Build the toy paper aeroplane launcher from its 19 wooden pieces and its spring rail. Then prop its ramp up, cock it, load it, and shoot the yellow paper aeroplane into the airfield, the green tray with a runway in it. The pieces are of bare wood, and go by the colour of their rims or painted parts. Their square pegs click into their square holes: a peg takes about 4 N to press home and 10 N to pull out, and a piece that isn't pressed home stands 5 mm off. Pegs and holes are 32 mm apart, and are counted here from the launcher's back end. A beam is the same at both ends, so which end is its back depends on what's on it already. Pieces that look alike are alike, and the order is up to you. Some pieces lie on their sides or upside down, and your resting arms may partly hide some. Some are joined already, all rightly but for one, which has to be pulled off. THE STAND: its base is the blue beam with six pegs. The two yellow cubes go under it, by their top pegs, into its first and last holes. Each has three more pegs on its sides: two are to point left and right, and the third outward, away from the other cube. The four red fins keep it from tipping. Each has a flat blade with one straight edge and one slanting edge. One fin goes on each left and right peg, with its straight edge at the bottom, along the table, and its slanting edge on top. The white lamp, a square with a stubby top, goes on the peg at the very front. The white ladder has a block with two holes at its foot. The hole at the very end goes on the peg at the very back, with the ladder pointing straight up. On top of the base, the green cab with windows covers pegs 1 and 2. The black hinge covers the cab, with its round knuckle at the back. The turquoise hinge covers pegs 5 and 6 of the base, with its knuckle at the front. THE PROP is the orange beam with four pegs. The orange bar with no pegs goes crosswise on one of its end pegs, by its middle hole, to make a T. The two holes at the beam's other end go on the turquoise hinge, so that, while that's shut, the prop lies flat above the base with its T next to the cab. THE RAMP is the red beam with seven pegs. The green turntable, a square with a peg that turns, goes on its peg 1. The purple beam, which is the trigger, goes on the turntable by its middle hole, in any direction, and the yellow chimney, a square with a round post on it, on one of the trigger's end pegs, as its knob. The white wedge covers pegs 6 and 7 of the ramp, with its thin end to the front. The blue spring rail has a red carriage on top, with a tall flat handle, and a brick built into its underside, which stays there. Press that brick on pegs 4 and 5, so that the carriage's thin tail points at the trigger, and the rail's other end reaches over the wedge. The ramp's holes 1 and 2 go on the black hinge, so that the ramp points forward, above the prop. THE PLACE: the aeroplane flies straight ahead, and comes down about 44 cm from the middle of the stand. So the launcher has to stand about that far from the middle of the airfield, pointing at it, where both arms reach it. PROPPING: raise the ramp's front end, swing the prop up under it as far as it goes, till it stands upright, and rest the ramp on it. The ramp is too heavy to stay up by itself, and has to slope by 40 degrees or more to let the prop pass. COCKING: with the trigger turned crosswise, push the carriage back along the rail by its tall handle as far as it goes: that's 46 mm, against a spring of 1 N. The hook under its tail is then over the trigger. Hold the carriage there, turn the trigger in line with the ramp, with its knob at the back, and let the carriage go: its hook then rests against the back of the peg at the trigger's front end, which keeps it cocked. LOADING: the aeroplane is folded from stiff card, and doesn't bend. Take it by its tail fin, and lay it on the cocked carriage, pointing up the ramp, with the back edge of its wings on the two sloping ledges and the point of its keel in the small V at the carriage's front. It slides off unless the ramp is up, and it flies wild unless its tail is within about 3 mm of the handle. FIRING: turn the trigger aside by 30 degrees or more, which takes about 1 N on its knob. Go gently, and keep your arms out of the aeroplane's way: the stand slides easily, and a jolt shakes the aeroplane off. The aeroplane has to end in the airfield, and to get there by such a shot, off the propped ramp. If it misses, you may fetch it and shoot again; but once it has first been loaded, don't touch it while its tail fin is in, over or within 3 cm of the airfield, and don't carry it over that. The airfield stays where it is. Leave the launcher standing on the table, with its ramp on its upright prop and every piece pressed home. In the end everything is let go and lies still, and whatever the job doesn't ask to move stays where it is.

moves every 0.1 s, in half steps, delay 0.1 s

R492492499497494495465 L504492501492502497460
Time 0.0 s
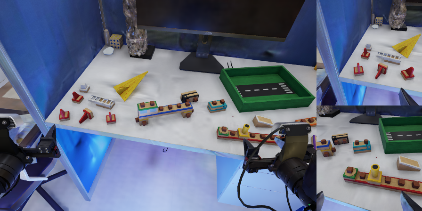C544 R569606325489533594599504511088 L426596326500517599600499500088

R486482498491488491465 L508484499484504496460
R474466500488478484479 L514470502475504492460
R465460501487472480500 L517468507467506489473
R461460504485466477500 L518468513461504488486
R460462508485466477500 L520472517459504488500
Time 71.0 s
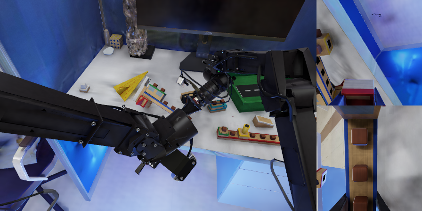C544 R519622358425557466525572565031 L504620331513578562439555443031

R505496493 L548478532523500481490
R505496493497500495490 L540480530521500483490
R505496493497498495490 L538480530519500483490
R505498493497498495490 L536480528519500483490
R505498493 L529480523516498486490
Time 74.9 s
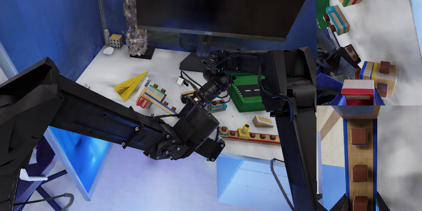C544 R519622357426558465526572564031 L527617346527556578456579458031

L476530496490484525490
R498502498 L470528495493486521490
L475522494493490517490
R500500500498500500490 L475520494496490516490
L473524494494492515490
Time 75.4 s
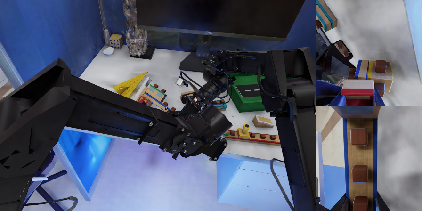C544 R519622356426557465526573563031 L525619346513562577451572451031

L473526494494492515490
R504502501500500500490 L475528492494494515490
R506502503 L473530492494496515490
R504502503 L475530490494498513490
L477530490494498513490
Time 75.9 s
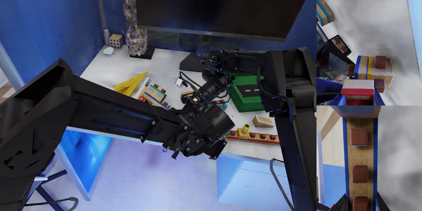C544 R518622356426558464527573563031 L524618346509562578451571449031

L477530490492498513490
L477530490492498513490
L479532491492500513490
L479532491492500513490
L481530491494500511490
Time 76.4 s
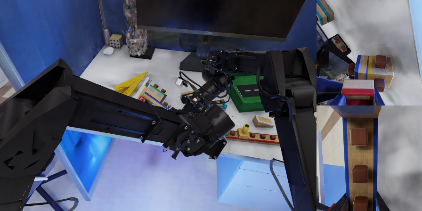C544 R518622356426558464527573563031 L523618347508562578451571449031

R504502501 L483528489492500511490
L483526491492500511490
R504502503 L485524490493502509490
L485524490493502509490
L485524490493502509490
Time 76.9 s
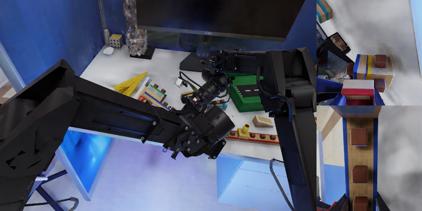C544 R518622356426557464527573563031 L523618347507561579451571449031

L486524488492502511490
L486524488490502511490
L485524490490502511490
L485524490493502509490
L486526488493502509490
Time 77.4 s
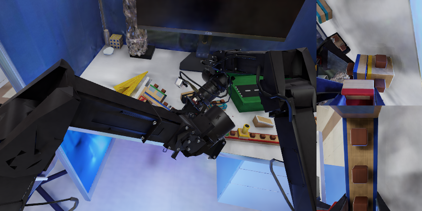C544 R518622356426557464526574562031 L523618347507561579451571449031

L486524488493502509490
L486524488492502511490
L485524490490502511490
R500500500 L487516490493502507490
L491508491495502505490
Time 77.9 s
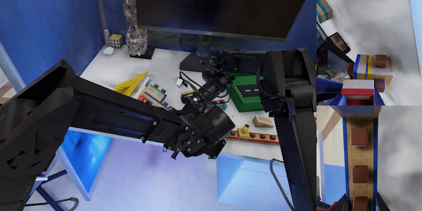C544 R518622356426557464526574562031 L523618347506561579451571449031

L491504491497502504490
L491506491
L495502491497500504490
L497498491500500502490
L499494492
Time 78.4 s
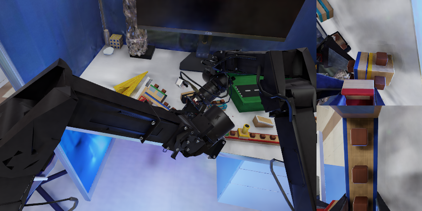C544 R519622356426557464526574562031 L522619346505562578450570448031

L514478504505500491490
R496500497 L521468509508500485490
R496500497 L521468509508500485490
R496500499 L519470509508500487490
R496500499 L521470509508500487490
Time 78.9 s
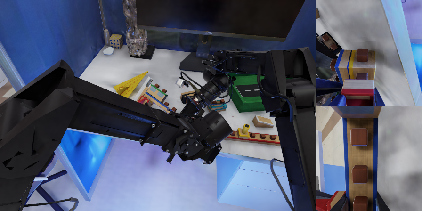C544 R519622356426557464527573563031 L520621344503564577447566447031

L521468509508500487490
L515476506507500491490
L507484505505500495490
L504492503
L500496502
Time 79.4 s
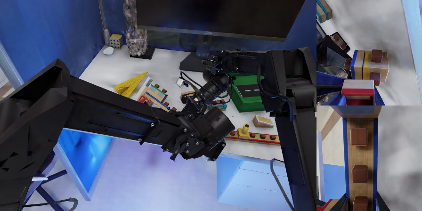C544 R519622356426558464527573563031 L522618345507561579451571449031

hold
hold
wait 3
L500502498497496506490
L499506496494494511490
L498514490493492517490
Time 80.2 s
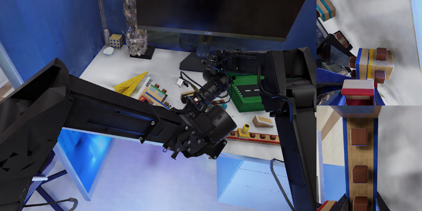C544 R519622356427558464527573563031 L523616346506561579451571449031

L492524487490492523490
L492522487490492523490
L490520488491492521490
L490520488491492519490
L490520488491492519490
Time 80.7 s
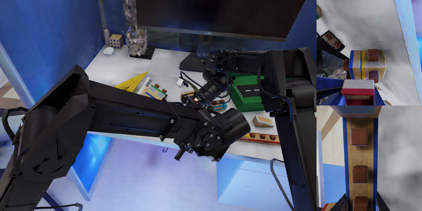C544 R519622356427558464527573563031 L523618344493565576445561443031

L491516491494494513490
L491512493496496510490
L492508497
L494508497
L494508497
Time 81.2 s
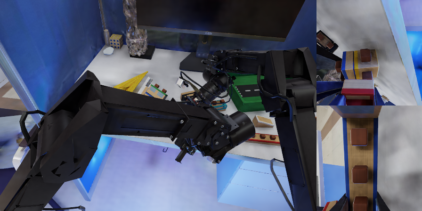C544 R519622356427558464527573563031 L523619343487566574444556439031

L494508497
L496506497
L498504500
hold
hold
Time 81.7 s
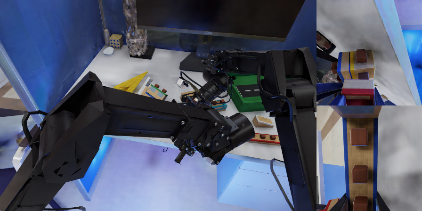C544 R519622356427558464527573563031 L522620343486566573443555439031

hold
L497506504
R502502500 L497510508
L495512509
L493512509
R502502498 L491512505
R502504498498500498490 L489512504498500502490
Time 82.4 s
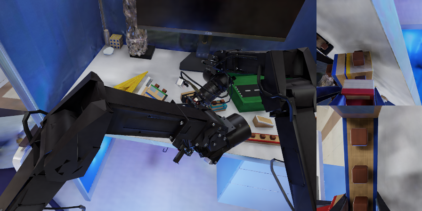C544 R519622356426557464527573563031 L521622344485566574443555439031

R505504497 L484514502493500503490
R507504497499500496490 L472516496493500507490
R505504495 L467520491493504507490
R507506495 L463522490491506507490
R507504495499498494490 L473522494492512497490
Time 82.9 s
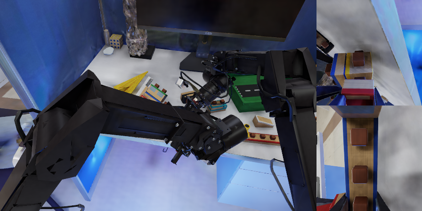C544 R519622356425556464526574562031 L520622344488564575443558441031

R507502495499496494490 L482524497493516491490
R507504495499496494490 L490520498495514493490
R507504497 L498516500495510495490
R507502497 L502514498495510495490
R507502497501498496490 L506512499495510493490
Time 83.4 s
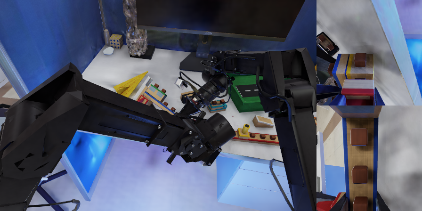C544 R518622356426556464526574562031 L520622344499564577444564447031

R505502497 L510510500495510491490
R505502497 L512508498495508491490
R505502497500500498490 L512504498495506491490
R502500498 L514502498495506491490
L514504498495506493490
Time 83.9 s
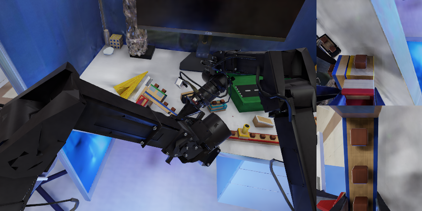C544 R518622356426556464527574562031 L520623345503563578444565449031

L512504498495506493490
L512502498495504493490
L512502498495504493490
L510502498495504493490
L510502498495504493490
L508502499497504493490
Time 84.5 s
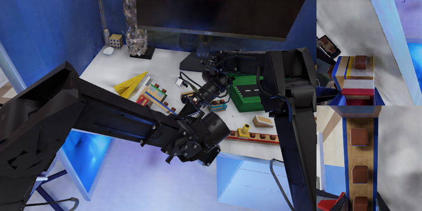C544 R518622356426557464527574562031 L520623345504564577445565448031

L506500501
L504500501
L504500501
hold
hold
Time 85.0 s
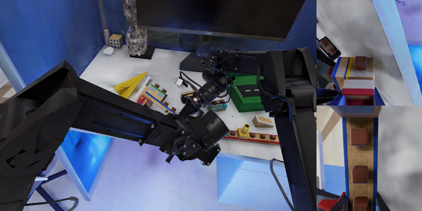C544 R519622356426557464527574562031 L520623345506565576445566448031

hold
hold
hold
R497500491496500499490 L500512502498500502490
R495500483492498499490 L499524504
R495500483492498499490 L500524502496502501490
